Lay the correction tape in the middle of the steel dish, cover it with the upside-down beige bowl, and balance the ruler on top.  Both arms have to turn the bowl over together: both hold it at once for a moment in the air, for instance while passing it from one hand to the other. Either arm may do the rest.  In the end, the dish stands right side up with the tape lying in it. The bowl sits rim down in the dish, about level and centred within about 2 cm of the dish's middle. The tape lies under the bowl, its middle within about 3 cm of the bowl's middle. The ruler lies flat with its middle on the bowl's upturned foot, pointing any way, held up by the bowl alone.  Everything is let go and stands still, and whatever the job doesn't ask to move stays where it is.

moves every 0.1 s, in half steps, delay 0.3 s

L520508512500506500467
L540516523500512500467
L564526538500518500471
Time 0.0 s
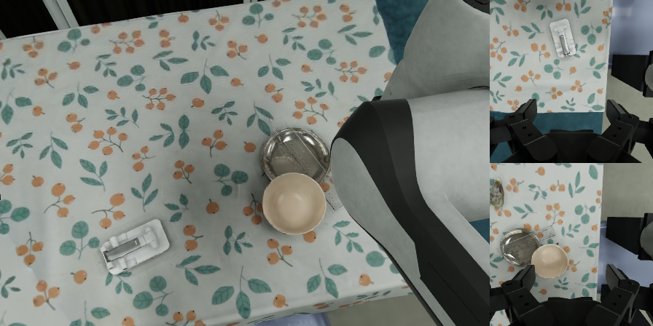C566 R546642307501600499520498402085e566556192 L422639287502600502520502402085e441556169

L580536549500522500481
L574536546500520498490
L574538548498522498500
L575536550498522498500
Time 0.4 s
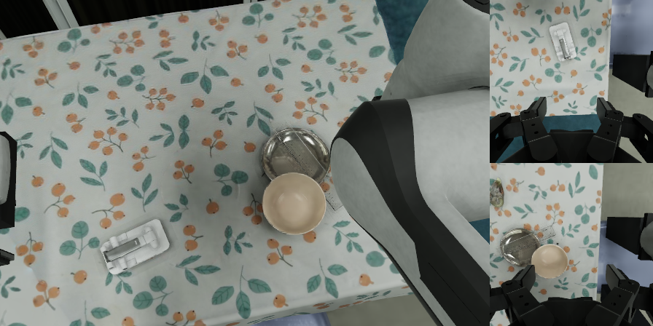C566 R546642307501600499520498402085e566556192 L428640290501600503513502401053e440555171

L580536556498524498500
L586536559498524498500
L588538559498526498500
L588540559498526498500
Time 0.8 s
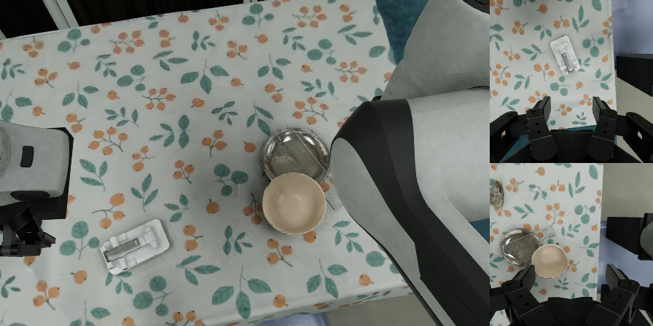C566 R546642307501600499520498402085e566556192 L438645296501600502503502400052e439552178

L588540559498526498500
L588542559499526496500
L588542559499526496500
L588542557499526496500
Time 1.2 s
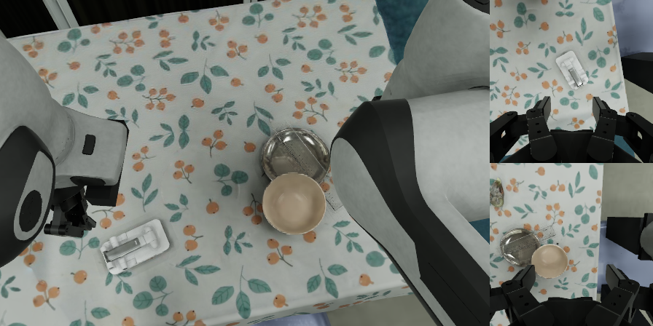C566 R546642307501600499520498402085e566556192 L450650303500600502491502400052e439550188

L588542557498526498500
L588540557498526498500
L588542559498526498500
L587542561498526498500
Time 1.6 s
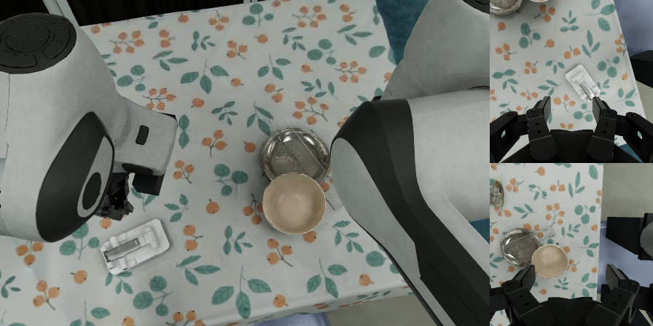C566 R546642307501600499520498402085e566556192 L462655310501600502479502402052e440548199

L585542561498526500500
L585544561500528500500
L585544563500528500500
L583544562500528500500
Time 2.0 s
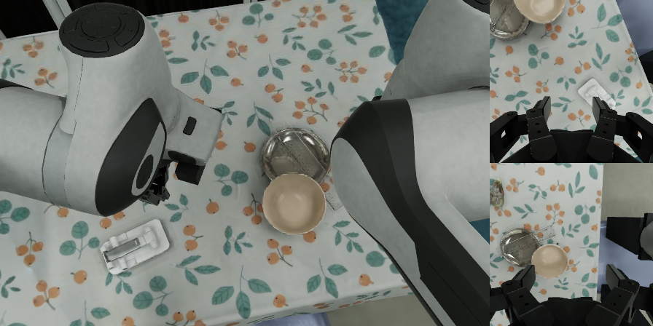C566 R546642307501600499520498402085e566556192 L475660316502600501468502405052e442548211

L583544562500528502500
L585546563500528502500
L585546563500528502500
L587546563500528500500
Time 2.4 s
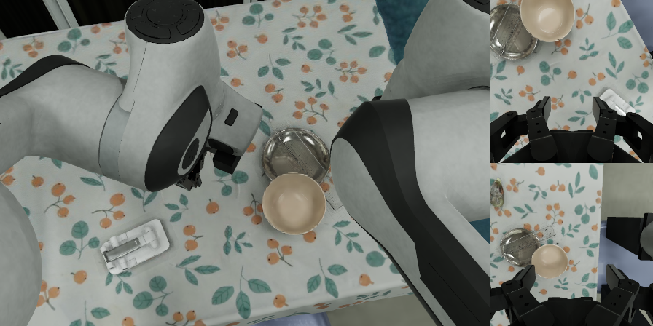C566 R546642307501600499520498402085e566556192 L486665323502600501456501410052e444551223

L587546563500528500500
L587546563500526500500
L587546563500526500500
L587546563500528500500
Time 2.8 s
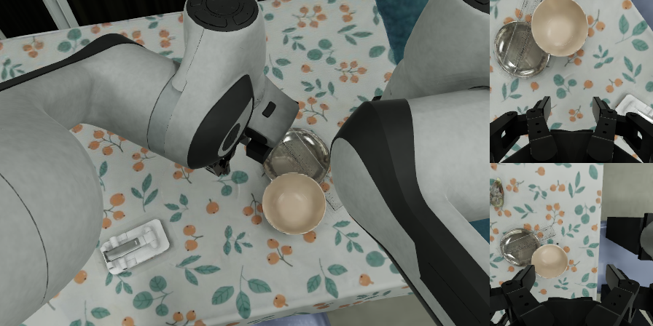C566 R546642307501600499520498402085e566556192 L498670330501600500445501416052e448555235

L587546561500528502500
L585548561500528502500
L584552558498528502500
L577550553497526504500
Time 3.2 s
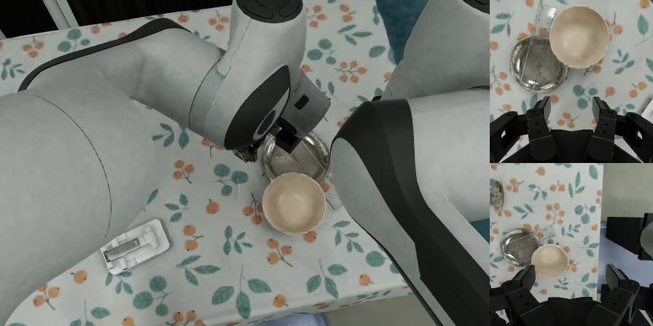C566 R546642307501600499520498402085e566556192 L510675338502600501435502424052e452561246

L564554546497526504500
L553552538497524504500
L542548531497520504500
L534540525497518504500
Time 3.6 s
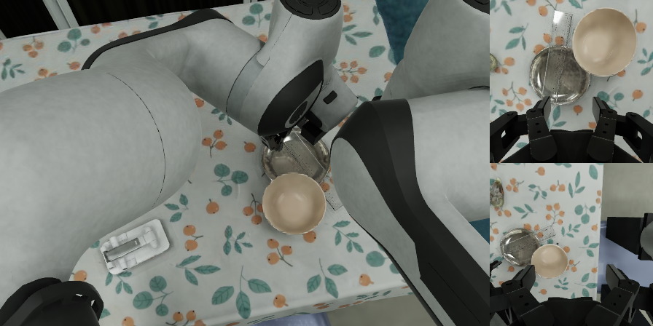C566 R546642307501600499520498402085e566556192 L522681344502600501427502432052e456569255

L521528519497512504500
L516524513497510504500
L510522510497510504500
L509524508497510505500
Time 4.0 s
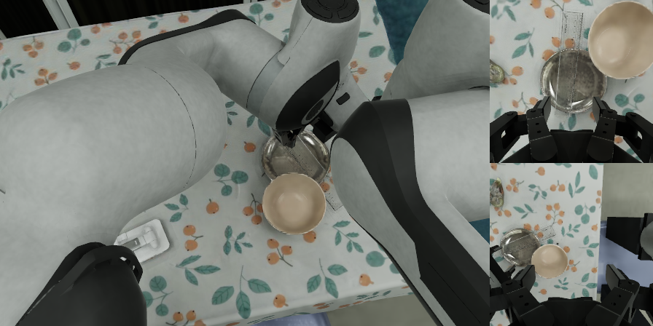C566 R546642307501600499520498402085e566556192 L527687348502600501422502438052e459575260

L507526506497510505500
L507526504497510504500
L507528504499510504500
L507524506499510504500
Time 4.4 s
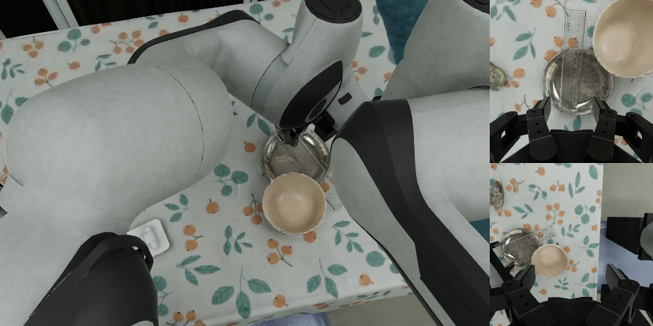C566 R546642307501600499520498402085e566556192 L528689349502600500420502440052e461577262

L507518506499508504500
L507512506500506502500
L505508505
L504508503
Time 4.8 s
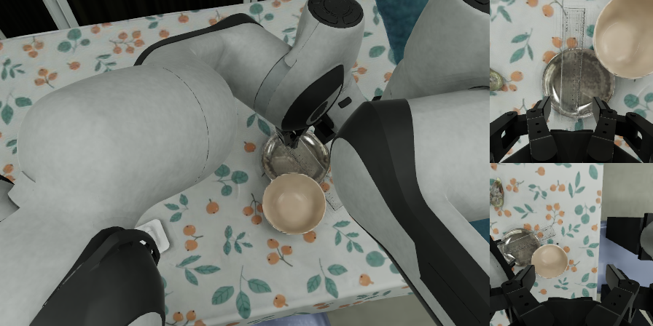C566 R546642307501600499520498402085e566556192 L529692349501600500418501442052e461579263

L502508502
L502508500
L502506500
hold
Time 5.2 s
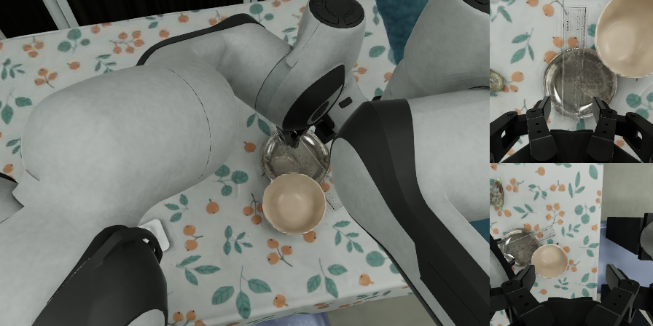C566 R546642307501600499520498402085e566556192 L529692350501600500418501443052e461579264

hold
hold
hold
hold
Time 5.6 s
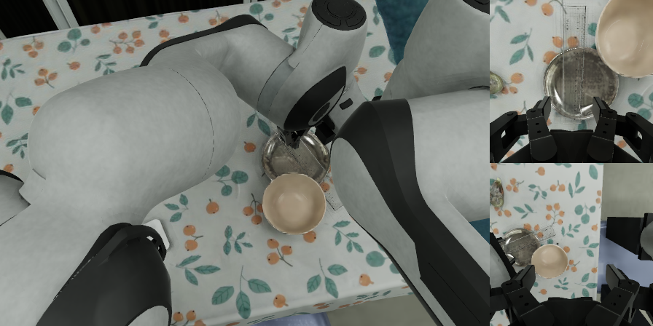C566 R546642307501600499520498402085e566556192 L529693350501600500417500444052e462580264

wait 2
L498518498
L499538496500502500500
L499560496
L501570496
L504562501
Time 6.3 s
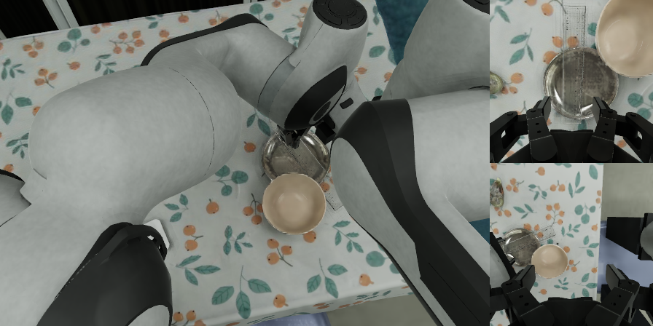C566 R546642307501600499520498402085e566556192 L529694350500600499417500444052e462581265

L505554505505502497500
L506542509505502497500
L506534511507500497500
L505528513507500497500
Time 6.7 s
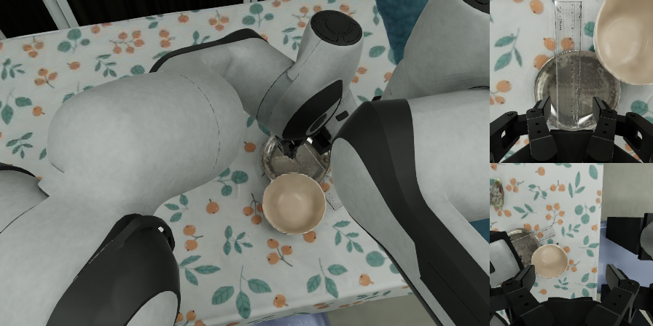C566 R546642307501600499520498402085e566556192 L529703348499600497416498445052e463584267

L505522513507500497500
L503522513507500497500
L503522513507498497500
L503524515507498497500
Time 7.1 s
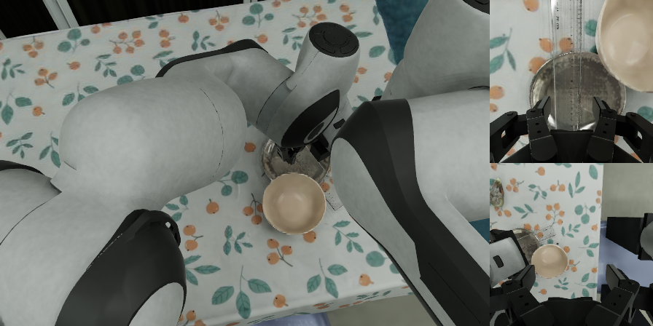C566 R546642307501600499520498402085e566556192 L529707347499600497416497446052e463587268

L503524513507498497500
L505518513507498497500
L505512513507498497500
L505506513507498497500
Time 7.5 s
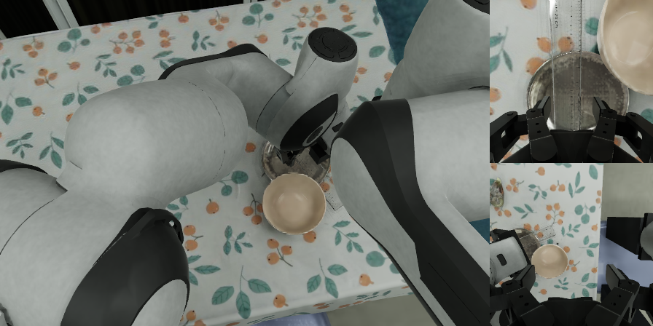C566 R546642307501600499520498402085e566556192 L529710347499600497416497446052e464588269

L505504515507498497500
L503504515507498497500
L502504511
L501504504
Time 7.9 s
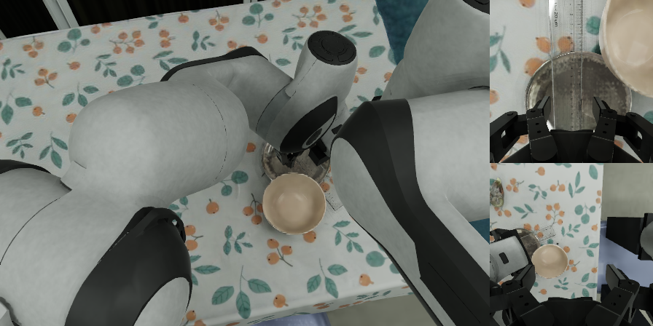C566 R546642307501600499520498402085e566556192 L529711348499600497416498446052e464589269

hold
hold
hold
hold
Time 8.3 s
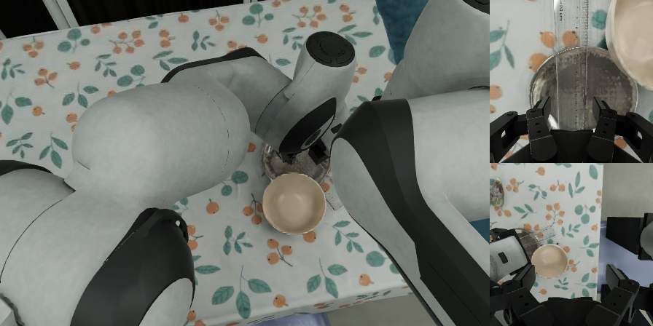C566 R546642307501600499520498402085e566556192 L529711349500600500416500446052e465589269

hold
L498500498500500500460
R500500500500502500500 L498498498500500500460
R500500500500504500500 L498498498500500500460
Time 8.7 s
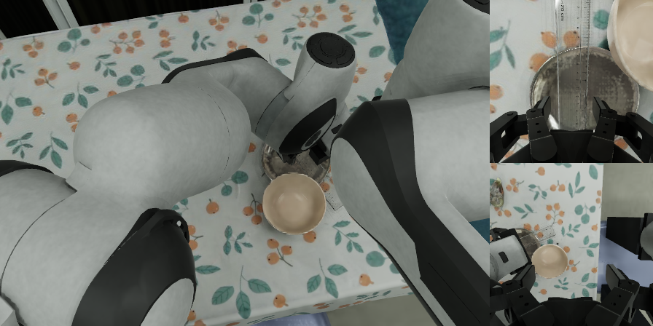C566 R546642307501600499520498402085e566556192 L530711349500600500416500446052e465589269

R500500500500506500500 L498498498500500500461
R500500500500508500500 L498498498500500500466
R500500500500510500500 L498498498500500500466
R500502502500510500500 L500472500500500500466
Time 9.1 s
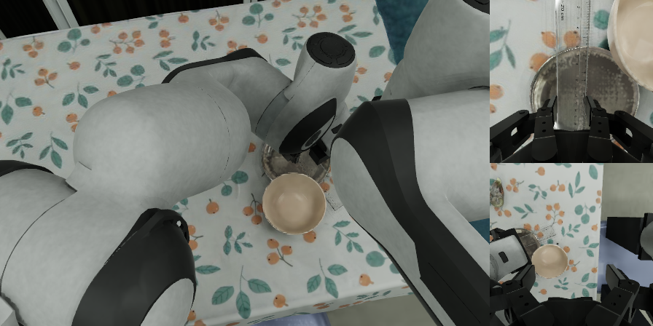C566 R546642307501600499520498402085e566556192 L530711349500600500416500446034e465589269

R502502502502510500500 L499446504
R503512513502510500476 L496418507
R507520524502510500476 L492396507
R509524526500510500480 L490404500
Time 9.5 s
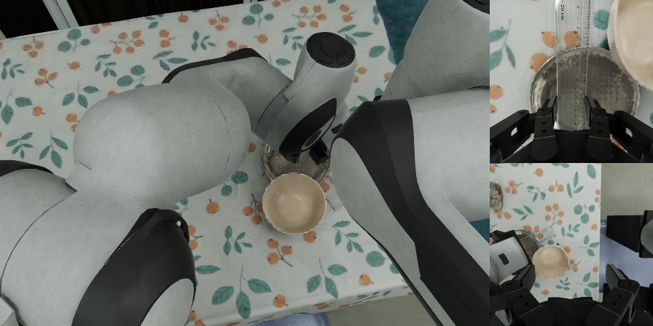C566 R546642307501600499516499401085e566556192 L530710350500600500416501446034e464588269

R513542544500510502489 L473406492494500501490
R518556559498510502500 L456414487492500500490
R517554557498508502500 L455432482490502500490
R519560563496508501500 L437450477490502500490
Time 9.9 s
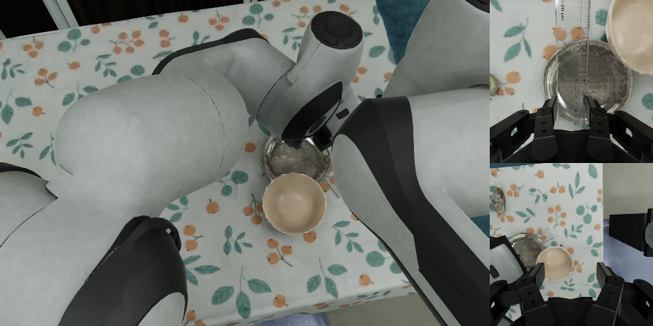C566 R547644310501600500513500401061e565555195 L529698353500600504416502445034e463583266

R520560572498506500500 L427462470490502500490
R524562581498506500500 L416470464490504498490
R519548563 L436476464490504498490
R523550566 L430480465493504496490
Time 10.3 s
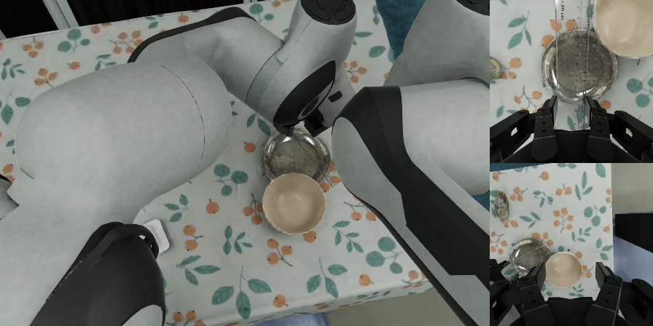C566 R549651317500600501509501400061e563551204 L522690354499600504417502444034e460578263

R524552570498502498500 L426484464493504496490
R527558577498502498500 L416488464495504495490
R525550565 L431488469495504495490
R527556567496502497500 L427488470497504495490
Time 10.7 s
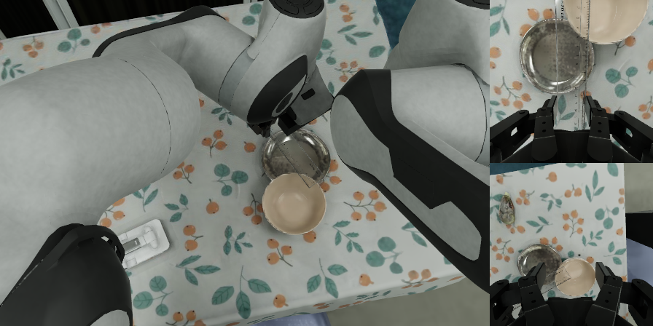C566 R551658326500600501506501400061e561549216 L511689352498600502417499444034e455573261

R528558573 L425486470497504495490
R530562580498502500500 L415488468497504495490
R525552566 L432486472497504495490
R526556569 L427488470499504494490
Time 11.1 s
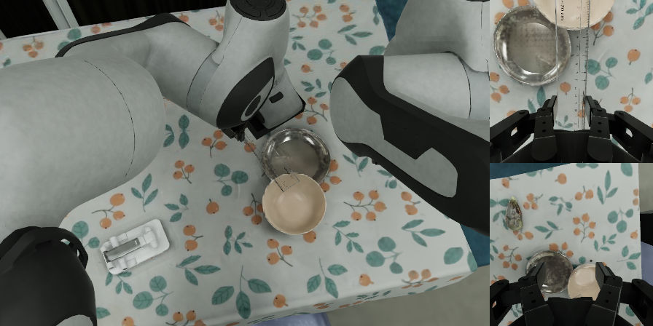C566 R553665334500600500503500400061e560548229 L499689350498600501418499443034e450570258

R523560574500500500500 L424488472499504494490
R524564581 L414490470499502496490
R519554565500500500500 L432490474
R521558568500502502500 L438498475
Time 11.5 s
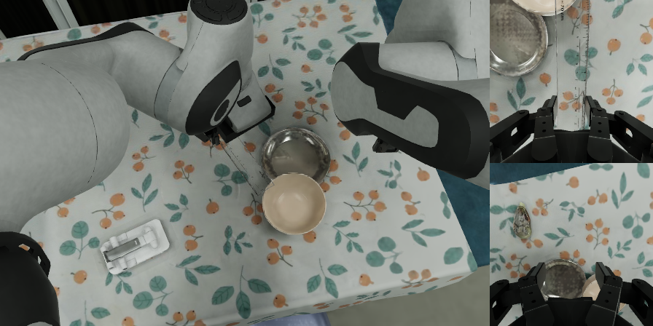C566 R556672343500600500502500400061e559549241 L488689348499600501418499443034e446566255

R521560574 L444506476499504496490
R524564583500504502500 L439516477499504496490
R519552567 L455512480499504496490
R519554567 L462520484499504496490
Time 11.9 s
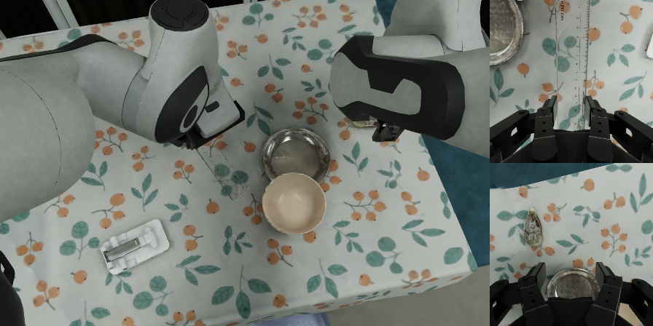C566 R559679351501600500500500400061e558552252 L477691346498600500418499443034e443564253

R516552562 L474522486499504496490
R516548562501502504500 L480526488499504496490
R515546556 L481528492499504496490
R513536544 L489522496499504496490
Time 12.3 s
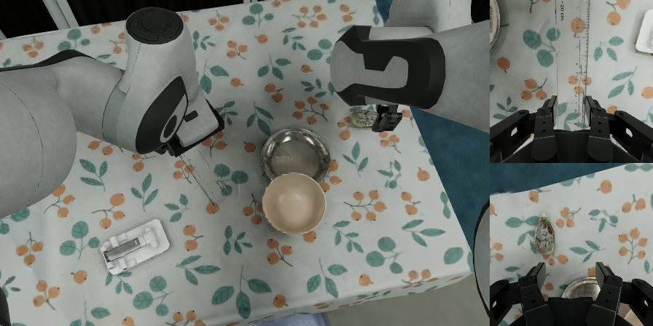C566 R561686359501600500498500400061e558556262 L470695345498600500418499442034e441564253

R510530539 L494524499499504496490
R509526535 L498526502499504496490
R508524532 L500526502499506496490
R506522530 L499526504499506496490
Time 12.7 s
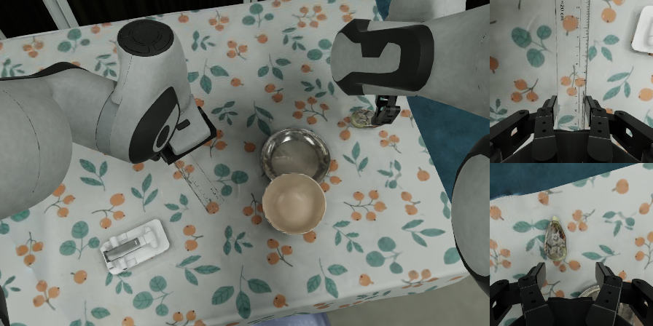C566 R563691365501600500497500400061e558560269 L468698343499600500418499442034e440564253

R506522528 L499526504498506498490
R506522528502500502500 L499524504
R506522528 L499524504
R507520524 L499520506
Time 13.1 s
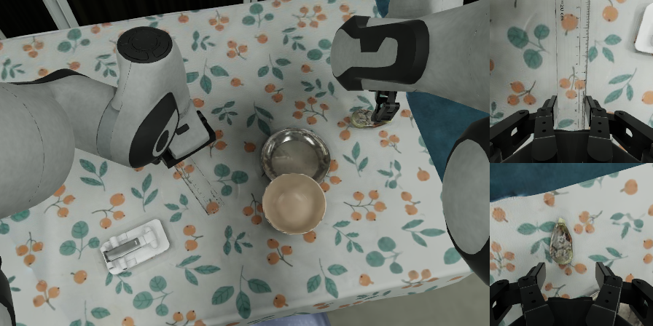C566 R564693368501600500497500400061e558562272 L468701343499600500418499442034e440565255

R506518520 L499514506
R505514515 L500508508
R503510513 L500504508
R501508513 L500504508
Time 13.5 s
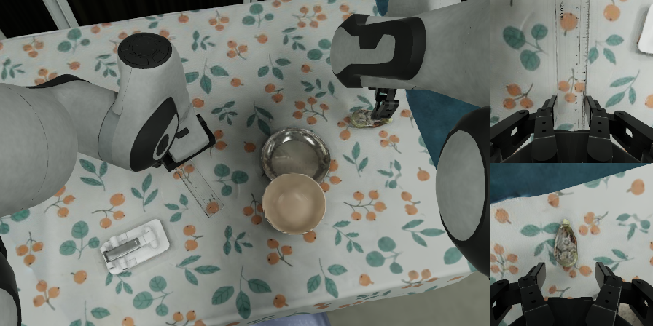C566 R564694370501600500496500400061e558563274 L467704343500600499418500442034e440567256

R502508511 L500504508
R502508509 L500504508
R503508507 L500502508
R501504504 L501502506
